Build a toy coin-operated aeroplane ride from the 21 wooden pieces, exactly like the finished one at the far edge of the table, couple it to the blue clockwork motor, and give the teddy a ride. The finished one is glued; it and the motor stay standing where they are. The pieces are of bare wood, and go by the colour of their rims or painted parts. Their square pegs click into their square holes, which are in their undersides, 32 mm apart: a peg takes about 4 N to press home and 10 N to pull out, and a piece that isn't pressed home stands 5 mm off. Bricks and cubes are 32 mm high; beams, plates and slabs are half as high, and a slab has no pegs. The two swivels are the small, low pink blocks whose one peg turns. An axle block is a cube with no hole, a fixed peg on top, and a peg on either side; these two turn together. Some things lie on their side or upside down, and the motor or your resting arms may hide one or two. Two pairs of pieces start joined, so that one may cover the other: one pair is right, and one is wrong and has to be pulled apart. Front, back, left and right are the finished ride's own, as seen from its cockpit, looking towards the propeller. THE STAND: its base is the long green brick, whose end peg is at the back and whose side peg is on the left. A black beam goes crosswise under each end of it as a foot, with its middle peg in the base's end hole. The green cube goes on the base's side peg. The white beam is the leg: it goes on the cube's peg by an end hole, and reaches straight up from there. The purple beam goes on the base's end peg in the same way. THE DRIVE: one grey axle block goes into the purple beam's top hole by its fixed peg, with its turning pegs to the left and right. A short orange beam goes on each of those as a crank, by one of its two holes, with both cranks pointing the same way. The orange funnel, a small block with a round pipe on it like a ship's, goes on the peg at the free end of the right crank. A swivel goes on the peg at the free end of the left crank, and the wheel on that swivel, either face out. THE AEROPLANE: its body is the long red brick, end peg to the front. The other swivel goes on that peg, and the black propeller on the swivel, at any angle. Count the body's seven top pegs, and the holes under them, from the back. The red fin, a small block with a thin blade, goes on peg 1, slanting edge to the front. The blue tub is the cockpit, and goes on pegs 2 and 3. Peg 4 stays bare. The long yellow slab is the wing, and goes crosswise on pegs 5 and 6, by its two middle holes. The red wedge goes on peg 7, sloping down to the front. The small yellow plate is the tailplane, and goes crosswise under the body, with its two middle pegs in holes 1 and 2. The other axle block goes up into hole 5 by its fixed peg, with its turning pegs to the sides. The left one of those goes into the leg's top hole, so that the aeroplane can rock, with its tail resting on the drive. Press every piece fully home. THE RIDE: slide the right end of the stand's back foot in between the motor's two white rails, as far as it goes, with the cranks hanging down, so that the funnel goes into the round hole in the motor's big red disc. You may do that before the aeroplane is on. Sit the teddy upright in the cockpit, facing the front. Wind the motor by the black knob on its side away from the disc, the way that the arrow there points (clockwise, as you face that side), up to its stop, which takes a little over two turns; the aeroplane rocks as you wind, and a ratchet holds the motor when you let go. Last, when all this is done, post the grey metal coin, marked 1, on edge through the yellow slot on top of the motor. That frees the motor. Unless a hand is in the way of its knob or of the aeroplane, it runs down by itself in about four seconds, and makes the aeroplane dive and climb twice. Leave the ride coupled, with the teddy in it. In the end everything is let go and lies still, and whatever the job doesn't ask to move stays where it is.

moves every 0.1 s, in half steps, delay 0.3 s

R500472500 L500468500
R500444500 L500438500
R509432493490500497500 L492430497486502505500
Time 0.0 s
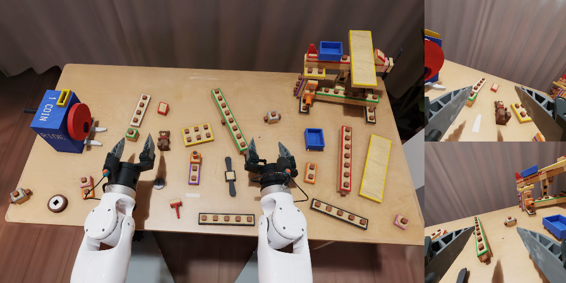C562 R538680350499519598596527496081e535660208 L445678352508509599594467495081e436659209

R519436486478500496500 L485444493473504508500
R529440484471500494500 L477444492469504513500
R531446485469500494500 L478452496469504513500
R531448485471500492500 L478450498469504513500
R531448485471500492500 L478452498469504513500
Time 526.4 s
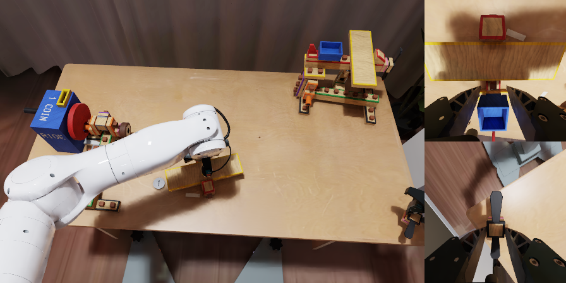C562 R634692297500600501417499556030e598571253 L489693344493597524403499476048e424625293

L498512504
L498516502
L498518502e505520488
L500510500e505520488
L502506496498500498460
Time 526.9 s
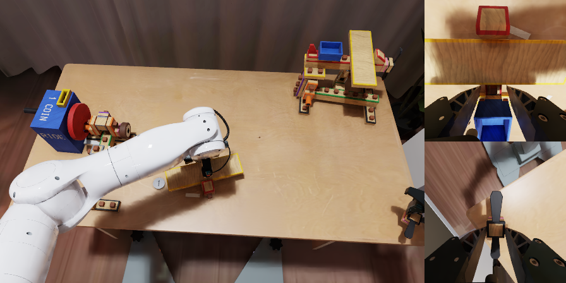C562 R634692297500600501417499556030e598571253 L489697345494597523403500475048e425627292

L500500500500502500460
L500500502500500500465
L500500502500500500469
L500500500500500500469
L498500500500500500469
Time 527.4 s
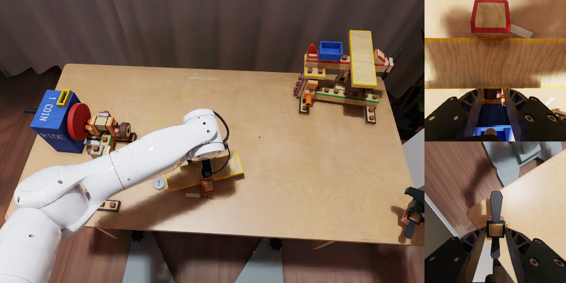C562 R634692297500600501417499556030e598571253 L489699345494597523403499476031e426629290

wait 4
R473494514506498505490 L498476502
R446488527513496511490 L498452504
R456488522511498509490 L503456508
R455488520511498509490 L496464522503494494490
R444486525513498511490 L486466529501488490490
R432482530515498513490 L481458540503484490490
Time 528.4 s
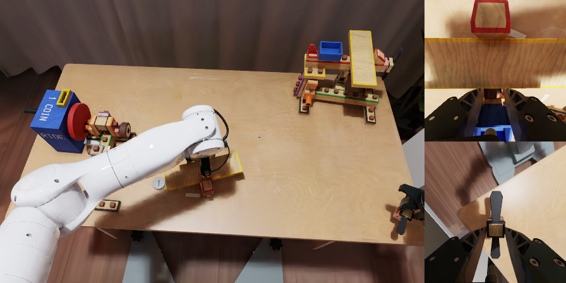C562 R627691301495600507417492555030e599569251 L489693345494597522403499476031e424628291

R454486522511498509490 L491468531503488492490
R454488522511498509490 L487472533501488490490
R442486527515498513490 L481466540501484488490e481470514
R430482532515498515490 L474458552503480488490e479462516
R452486522511498511490 L481466542503486492490
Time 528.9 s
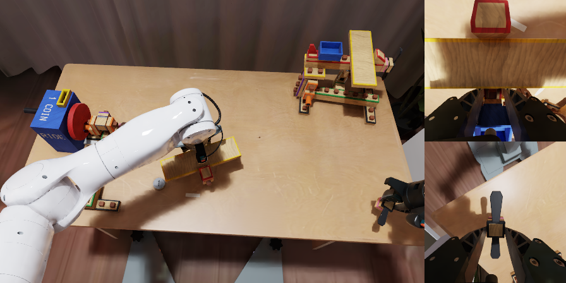C562 R615688306487598516417481552030e599566247 L486688351498597522406506467031e422626292

R452486522511498511490 L483470538501486492490
R442486527515498511490 L481466542501484488490
R430484532517496513490 L476458552503480486490
R450486522511498511490e500496498 L483470538503486490490e487472509
R450486522511498511490e500498500 L485470535503486490490e487470509
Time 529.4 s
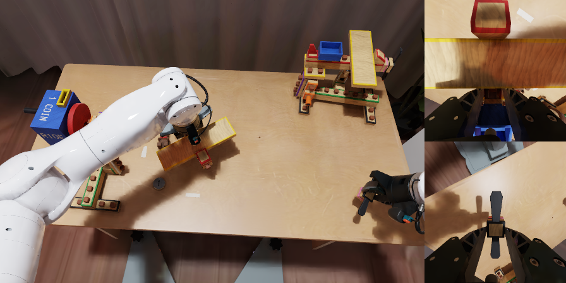C562 R600684313477593528419465547030e600565244 L481680361505597522413515454031e418620294

R442484527513496511490 L477464542503484490490
R430482532515496515490 L472458552503480488490
R452486522511498511490 L483468538501486490490
R451488520511498511490 L485468535501486490490
R440486527515498511490 L483464542503484488490
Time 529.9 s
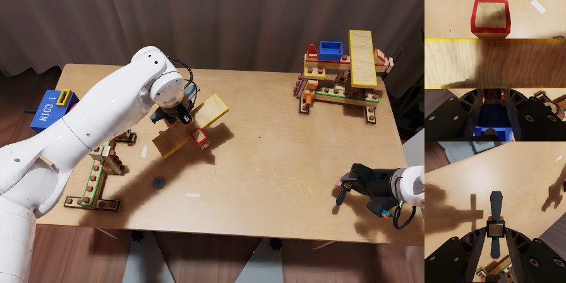C562 R587681319467587537422453541030e601566243 L476674369511596524421523443031e416616295

R430484530515498513490 L480458550503480486490
R449490518509498511490 L487468535501486490490
R451488518511498511490 L490474529501490492490
R440486525515498513490 L496474526503490492490e500478506
R428484528515496515490 L491470531503488492490e499476506
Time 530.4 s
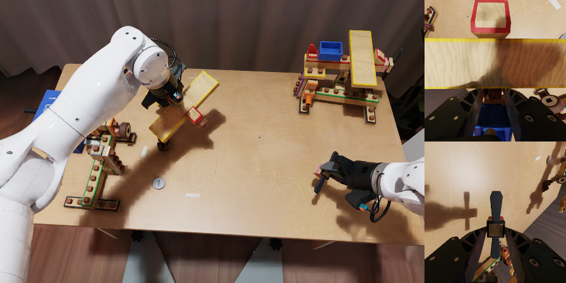C562 R573677325459579546426441533030e602568242 L471667378516595527432530433031e416613296

R451490516509496509490 L488476525501492494490
R451492516509498509490 L495484514
R442486525513498513490 L504490506
R430484526515496515490 L506490501
R451492516509496509490 L506492501
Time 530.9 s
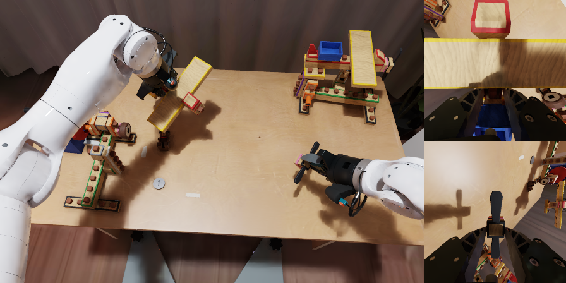C562 R559674332450568554432431524030e602572244 L468663384520594528440534428031e416609297

R449494516509496509490 L504492504
R442488525513498511490 L502494504
R432486526513496513490 L502496502
R449492516509496509490
R449492516509496509490
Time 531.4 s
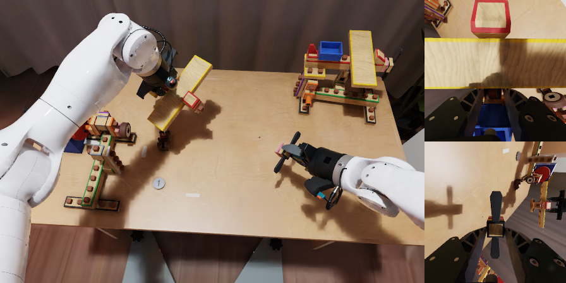C562 R546670338443556560439422515030e601575249 L468663384520594529440535428031e416609298

R442488525513498511490
R432486528515496513490
R451494516509496509490
R451494516509498509490e490524523
R442486525513498511490e486530529
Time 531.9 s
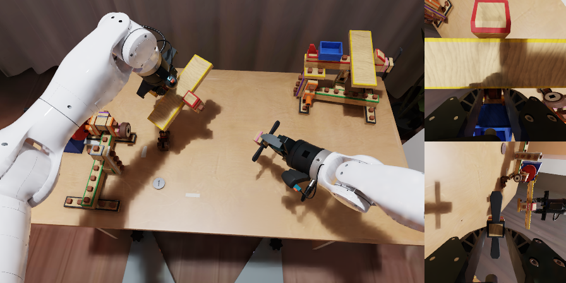C562 R532666344437543565447415504030e598578257 L468662384520594529440535428031e416609298

R430484528515496515490
R451492518509496509490
R451494516509496509490
R446486525513498511490
R442490521511498511490
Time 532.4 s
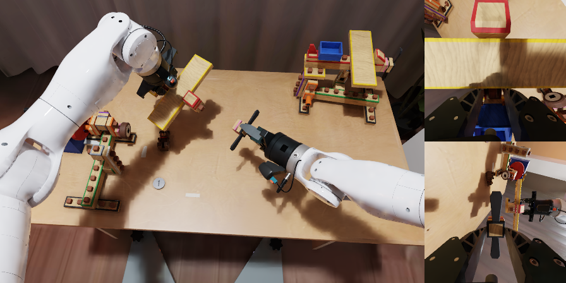C562 R518663350432529567456411493030e594584266 L468662384520594529440535428031e416609298

R451492516509498509490
R471496510506498503490
R477496510504498504490
R479494510504498506490
R477494510504498504490
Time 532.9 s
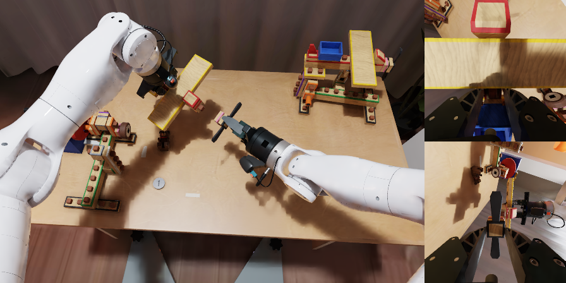C562 R506660355429517568463408484030e588589273 L468662384520594529440535428031e416609298

R483496507504500504490
R485494507e496516504
R487498507504500502490
R487496507504500504490
R486496505
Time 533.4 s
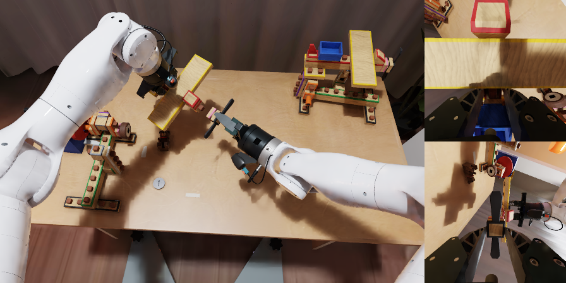C562 R501659357428512568467408481030e585592276 L468662384520594529440535428031e416609298

R488496505502498502490
R494498504
hold
hold
hold
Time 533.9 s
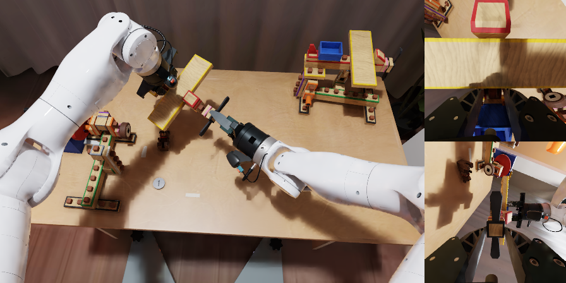C562 R499658358427509568468408479030e584594276 L468662384520594529440535428031e416609298

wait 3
R496500504
R493500509500502500490
R489502509
R493502507
R498502504
hold
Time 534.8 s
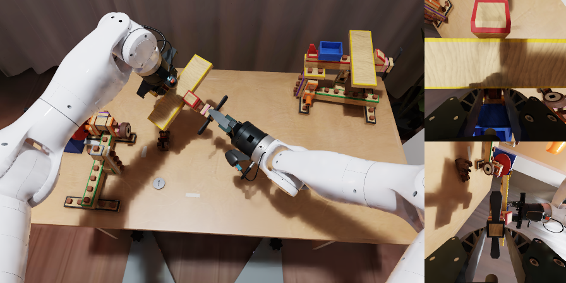C562 R497658359427509568469408478030e583594277 L468662384520594529440535428031e416609298

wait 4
R500502502500500498490
R498502502
R496500504
R495500506
R493500509
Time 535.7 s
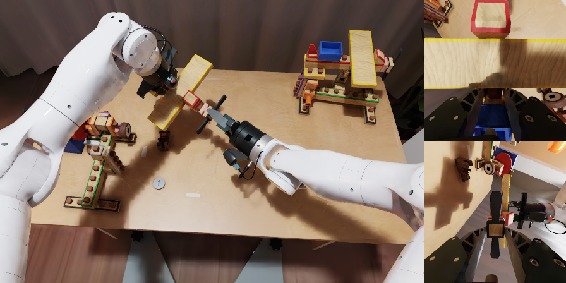C562 R497659360428509568468408479030e582595278 L468662384520594529440535428031e416609298

R493500509
R496500504
hold
hold
hold
